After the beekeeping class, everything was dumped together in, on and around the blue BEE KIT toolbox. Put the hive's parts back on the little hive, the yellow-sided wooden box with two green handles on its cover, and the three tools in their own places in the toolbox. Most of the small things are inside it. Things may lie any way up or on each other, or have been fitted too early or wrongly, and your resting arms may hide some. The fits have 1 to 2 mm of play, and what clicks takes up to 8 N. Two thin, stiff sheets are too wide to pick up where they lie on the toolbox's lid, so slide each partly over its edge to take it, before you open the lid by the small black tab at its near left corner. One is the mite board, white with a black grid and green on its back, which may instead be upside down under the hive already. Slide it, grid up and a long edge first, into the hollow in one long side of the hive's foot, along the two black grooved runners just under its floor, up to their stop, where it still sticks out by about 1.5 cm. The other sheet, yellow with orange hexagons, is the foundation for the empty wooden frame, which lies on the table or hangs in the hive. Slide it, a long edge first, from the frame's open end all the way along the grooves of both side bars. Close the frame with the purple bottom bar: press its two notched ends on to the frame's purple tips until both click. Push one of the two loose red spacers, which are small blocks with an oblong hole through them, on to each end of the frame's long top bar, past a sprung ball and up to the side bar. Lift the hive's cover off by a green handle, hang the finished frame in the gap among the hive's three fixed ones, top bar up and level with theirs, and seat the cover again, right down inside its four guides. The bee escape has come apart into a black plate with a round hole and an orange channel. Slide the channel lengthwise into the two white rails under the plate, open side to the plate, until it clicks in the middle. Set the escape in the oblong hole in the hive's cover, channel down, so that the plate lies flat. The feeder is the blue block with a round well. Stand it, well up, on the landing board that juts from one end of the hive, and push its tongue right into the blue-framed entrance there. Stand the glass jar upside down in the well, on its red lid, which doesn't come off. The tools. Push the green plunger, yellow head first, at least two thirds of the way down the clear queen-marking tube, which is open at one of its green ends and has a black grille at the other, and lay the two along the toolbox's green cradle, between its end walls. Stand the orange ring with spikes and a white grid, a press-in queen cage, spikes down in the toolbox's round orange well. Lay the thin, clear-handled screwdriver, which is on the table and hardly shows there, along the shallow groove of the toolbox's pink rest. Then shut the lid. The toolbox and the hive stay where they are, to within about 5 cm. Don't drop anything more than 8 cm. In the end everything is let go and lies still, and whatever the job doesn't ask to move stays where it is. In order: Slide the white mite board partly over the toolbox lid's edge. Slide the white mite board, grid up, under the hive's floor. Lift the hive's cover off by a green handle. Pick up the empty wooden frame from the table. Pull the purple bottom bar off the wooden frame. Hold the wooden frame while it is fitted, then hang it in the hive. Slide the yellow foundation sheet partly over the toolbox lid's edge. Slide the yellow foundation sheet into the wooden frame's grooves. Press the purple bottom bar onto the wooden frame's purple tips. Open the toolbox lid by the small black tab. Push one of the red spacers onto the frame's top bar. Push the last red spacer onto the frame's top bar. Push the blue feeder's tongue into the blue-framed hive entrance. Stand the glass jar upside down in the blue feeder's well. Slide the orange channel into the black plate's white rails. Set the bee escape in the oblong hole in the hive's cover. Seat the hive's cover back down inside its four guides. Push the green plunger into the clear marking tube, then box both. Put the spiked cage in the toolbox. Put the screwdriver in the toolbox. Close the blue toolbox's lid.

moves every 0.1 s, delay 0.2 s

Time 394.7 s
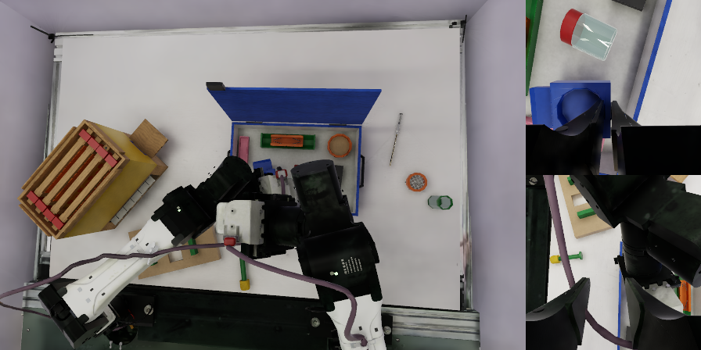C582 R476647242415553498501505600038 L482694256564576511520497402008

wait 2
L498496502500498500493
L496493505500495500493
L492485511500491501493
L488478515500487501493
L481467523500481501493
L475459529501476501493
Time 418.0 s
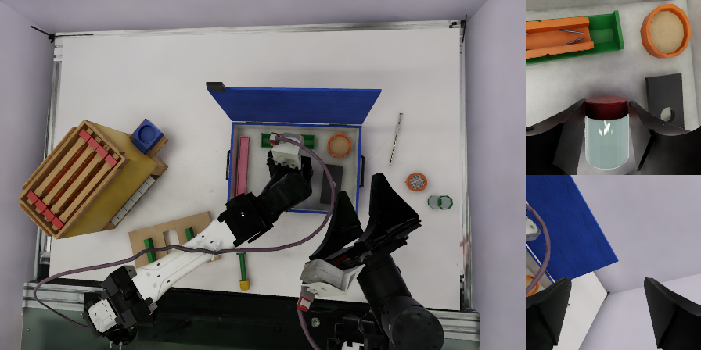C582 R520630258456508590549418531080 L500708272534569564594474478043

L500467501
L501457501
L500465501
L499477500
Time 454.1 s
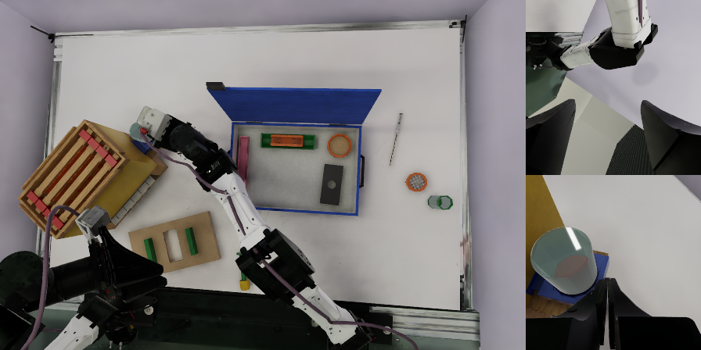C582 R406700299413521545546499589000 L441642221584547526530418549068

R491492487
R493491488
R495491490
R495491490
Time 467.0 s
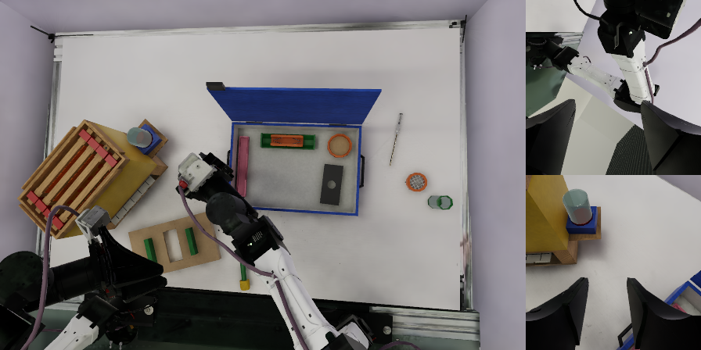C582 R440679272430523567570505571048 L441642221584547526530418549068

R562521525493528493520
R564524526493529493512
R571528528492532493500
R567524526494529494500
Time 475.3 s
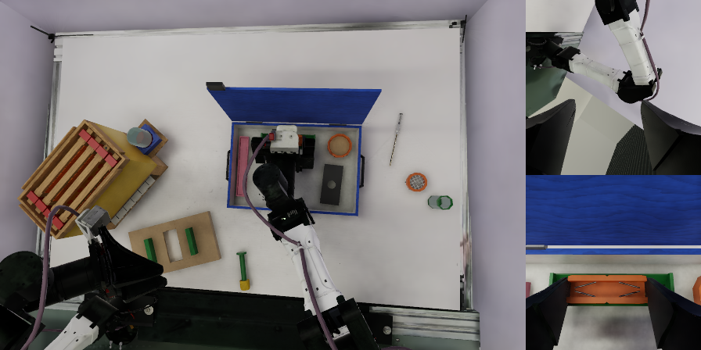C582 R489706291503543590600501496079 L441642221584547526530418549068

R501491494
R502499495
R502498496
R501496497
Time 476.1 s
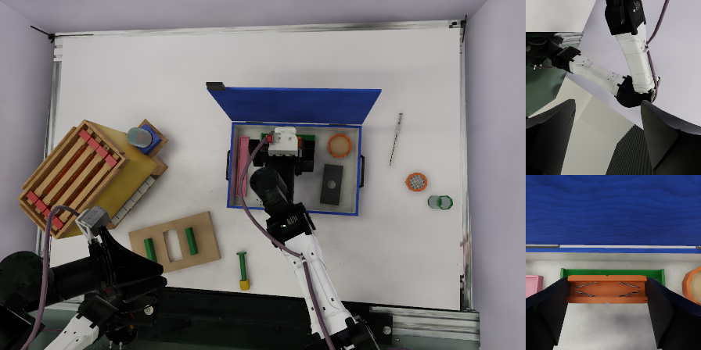C582 R489698288502543590600502497079 L441642221584547526530418549068

hold
hold
hold
R500497497 L501502503504500500490
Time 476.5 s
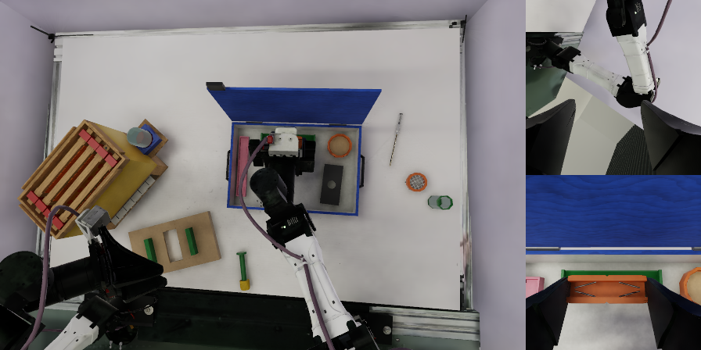C582 R490697288502543590600502497079 L441642221584547526530418549068

R500494493 L502503506507500500490
R499489487499500503490 L505506511513500500492
R498487482498500505490 L506508515518500501500
R497488479494501510490 L508508519524500502500
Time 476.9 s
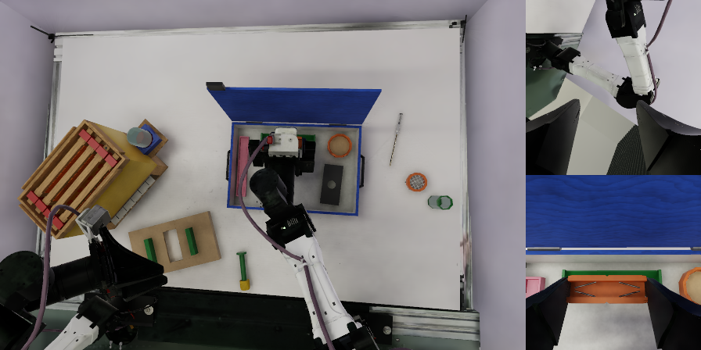C582 R489695288502542591600502497079 L441642222584546527530417548059

R496493478491500513490 L509506522528500502500
R494497478486500517490 L510506524532500501500
R489497480484498521490 L510505526533500501500
R487494482483498524490 L510504526534500501500
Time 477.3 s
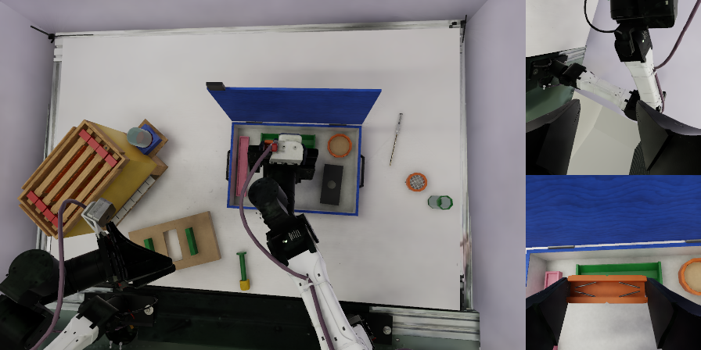C582 R488688283500543590599512495079 L443646226584542533531411533059

R487494481483498526490 L510500527535500501500
R489496480482498527490 L511501528535500501500
R488496480482498527490 L512503528534499501500
R486495480482498527490 L512504528534499501500
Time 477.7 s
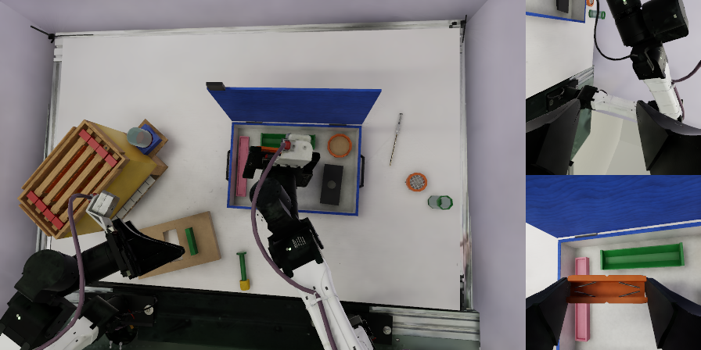C582 R484683279489550586594533493079 L446649231584533542532406508059

R484492480482497528490 L511503527534499501500
R484491480483497528490 L511500527535499500500
R485490480483497528490 L511499527536499500500
R485488480483498528490 L511499526536500500500
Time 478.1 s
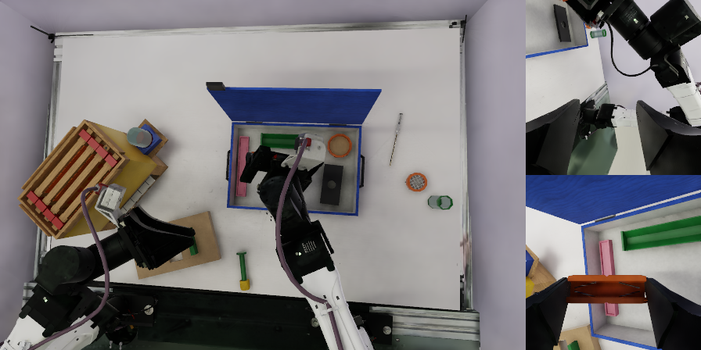C582 R481680275475557579583554487079 L449654238585522548534407484059

R484486481483497528490 L511498525536500500500
R484485481483497529490 L510496524536500500500
R484485481484497529490 L510496523536499500500
R484484481484497529490 L509495522536499499500
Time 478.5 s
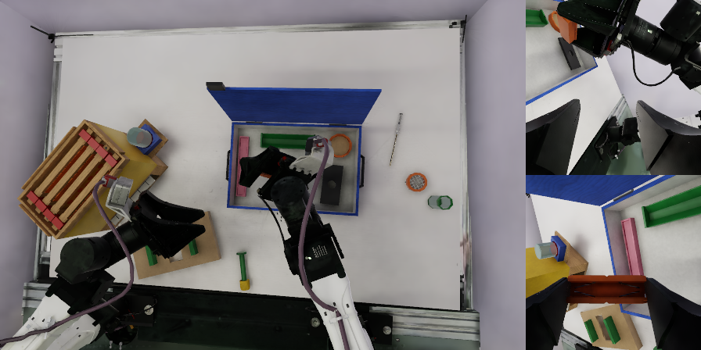C582 R478676271462558572567571478079 L453658245585510551534415459059

R484485480484497529490 L509496521536499499500
R488493484487497521490 L506493514528499499500
R490497485487497520490 L505491512527499499500
R491499487488497518490 L503489510525500499500
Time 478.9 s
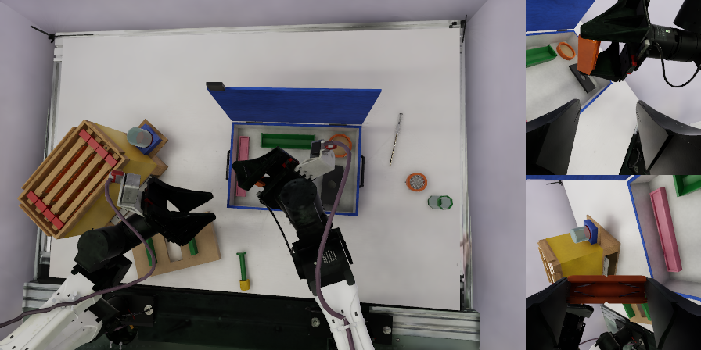C582 R475670267449554567548582470079 L456661251586499551535428440059

R492499488489497518490 L504494510524500499500
R494500490492497514490 L503498507517500500500
R494499491493497513490 L502494503513500499500
R495499492493497512490 L500490500510500498500
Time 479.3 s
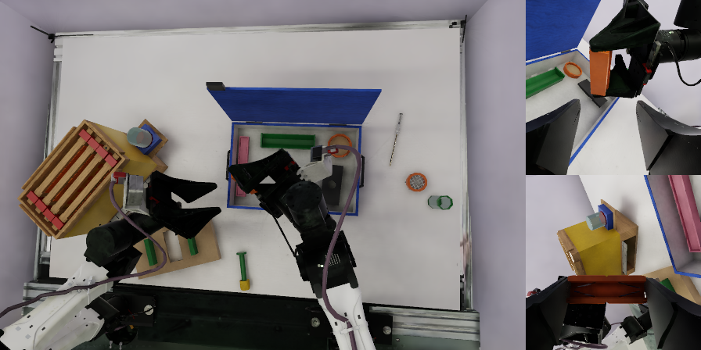C582 R472667264439550562532586461079 L458662255586488550534442426059

R495499492493497512490 L500492499507500499500
R495500491493498513490 L500496499504500499500
R495501491493498512490
R496502493495497510490
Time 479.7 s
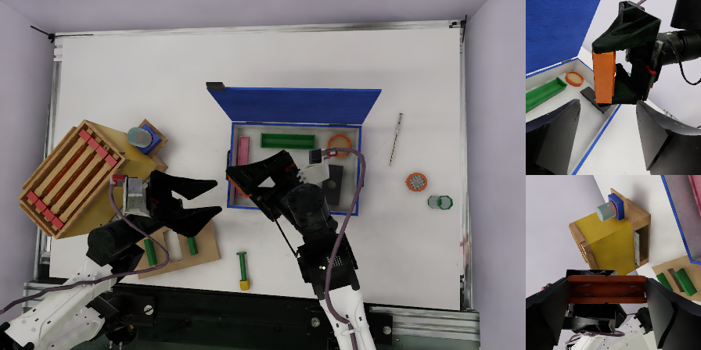C582 R470664262434546560523587457079 L458660255586483548534448422059

R497503495497497507490
R498505496498497504490 L500503500
R500508496498497502490 L500503500
R500508496498497502490 L499503500
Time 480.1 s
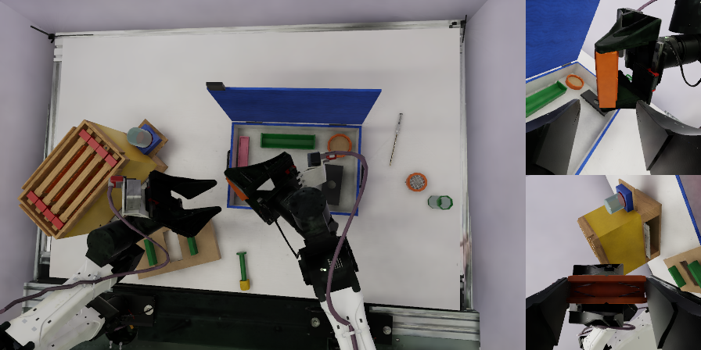C582 R469663261431543559516588454079 L458659256586481548533450420059

R500508496498497502490
R500507497498497501490
R500505499
hold
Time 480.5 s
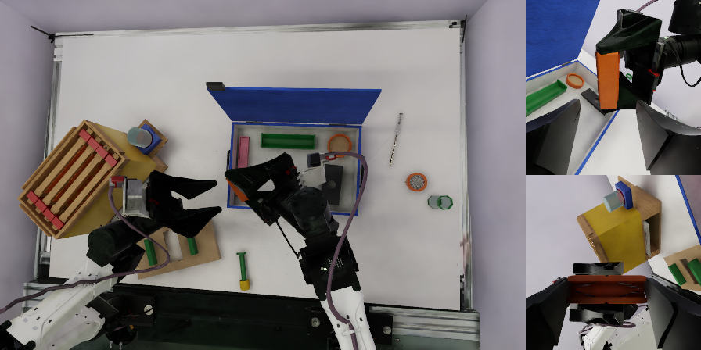C582 R469664261430543557515587453079 L458660255586481548533449420059

R499502501
R500503501
R500504501
R500504502
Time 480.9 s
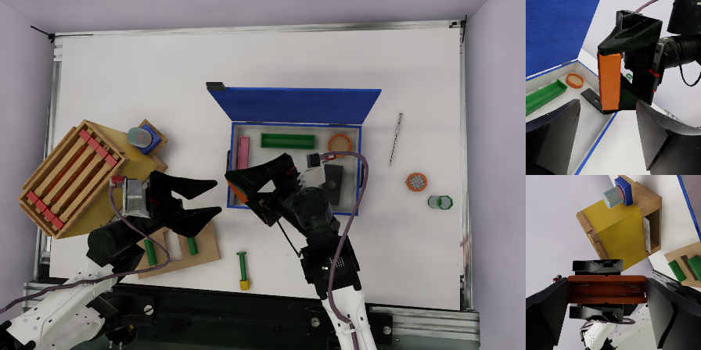C582 R469664260428542556515587453079 L458660255586481548533449420059

R500503502
R500503502
R500503501
hold
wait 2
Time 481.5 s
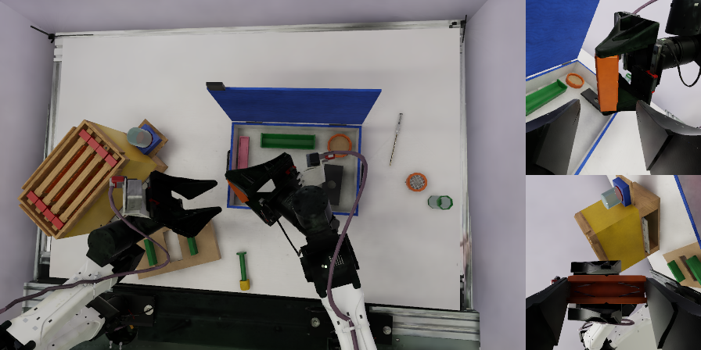C582 R469664260428543555515587453079 L458660255586481548533449420059

L504500501500498501500
L507501501500497501500
L512501503500496501500
L515501505500495501500
L516500508500495501500
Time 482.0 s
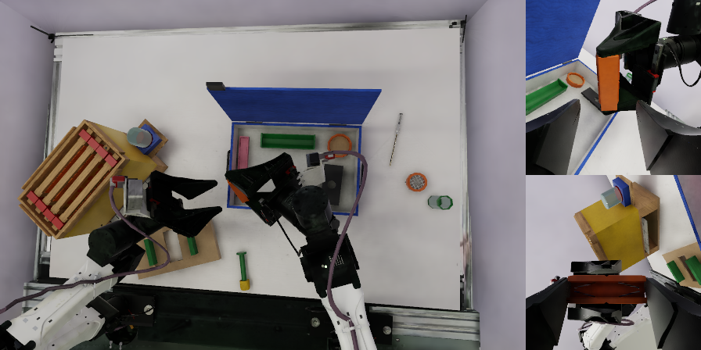C582 R469664260428543555515587453079 L459660255586482548534449421059

L515499511501495501500
L513495512502495500500
L509494509502496500500
L509493508502497500500
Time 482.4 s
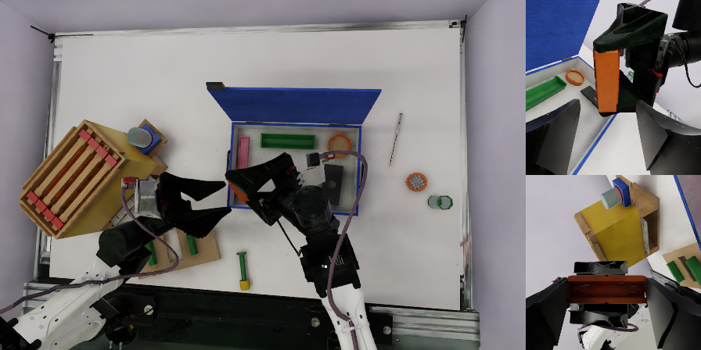C582 R469665260429543556515587453079 L463662255585484550536448422059

L510493508502497500500
L512493508502497499500
L512494507502498499500
L509494506502498500500
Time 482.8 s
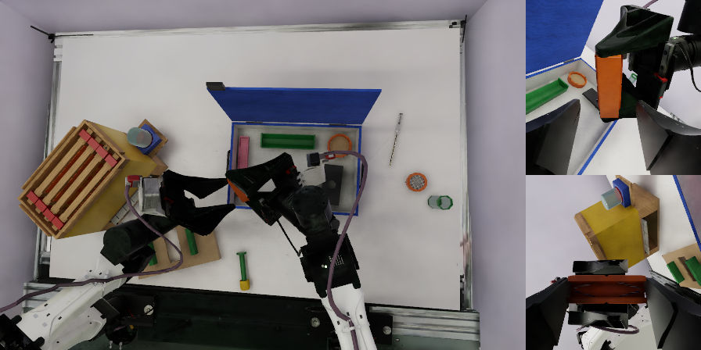C582 R469665260429543556515587453079 L464663257584485551537449423059

L506492506503498499500
L504490505503498499500
L504491504503498499500
L504490504503498499500
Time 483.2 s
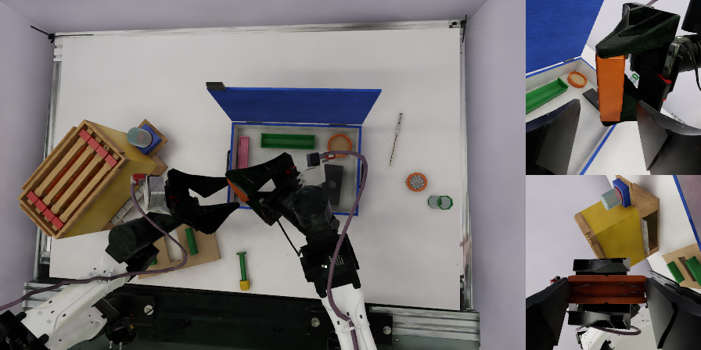C582 R469665260429543556515587453079 L466664257584485552538448423059

L504490504503498499500
L504492503503499499500
L502496502
hold
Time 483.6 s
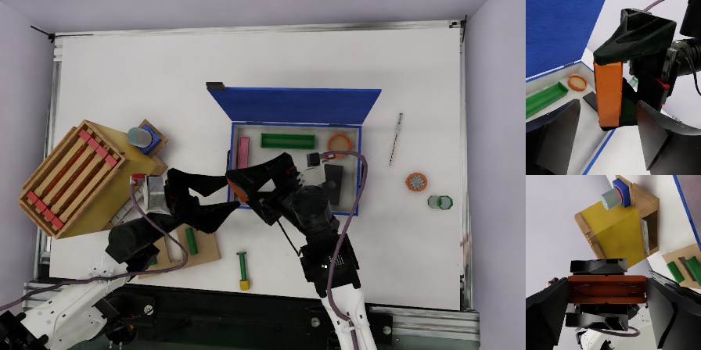C582 R469665260429543556515587453079 L467662258584484552538449423059

hold
hold
hold
hold
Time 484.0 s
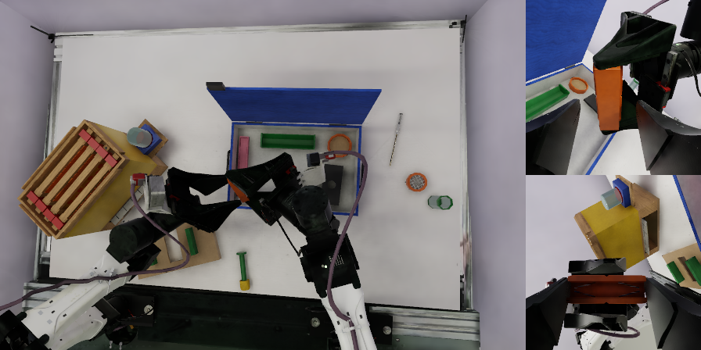C582 R469665260429543556515587453079 L467662258584484552539450422059

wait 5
L500499499500500500460
L501499499500500500460
L500499500500500500460
L500500500500500500479
L500500500500500500479
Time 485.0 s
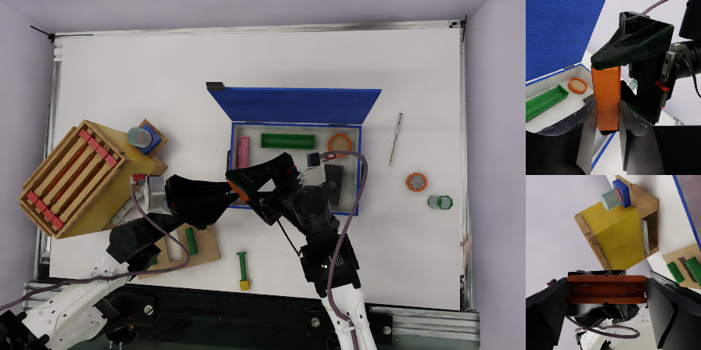C582 R469665261429543556515587453079 L467661258584483552538450422022

L500499500500500500480
hold
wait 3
R500499500500500500523
R500499500500500500523
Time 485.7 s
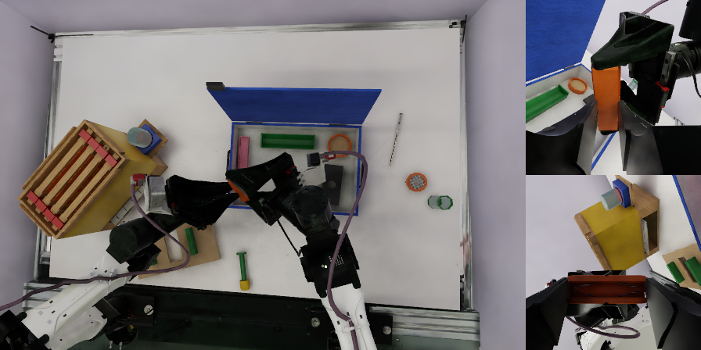C582 R469665261429543556515587453079 L467661258584483552538450422021

R500499500500500500522
hold
hold
hold
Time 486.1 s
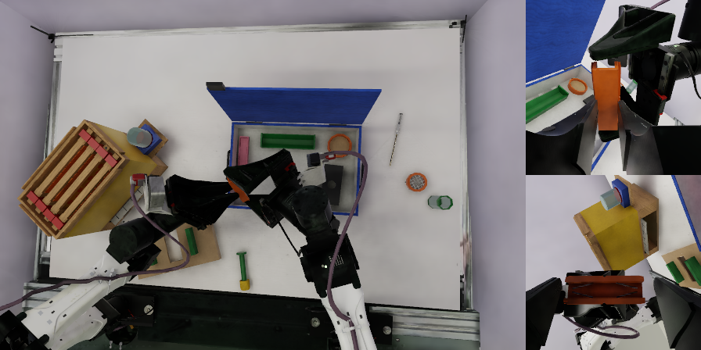C582 R469665260429543556516587453101 L467661258584483552538450422021

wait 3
R503498499
R506497499
R511495497
R515493496
R513492494
R511493493
R508494492
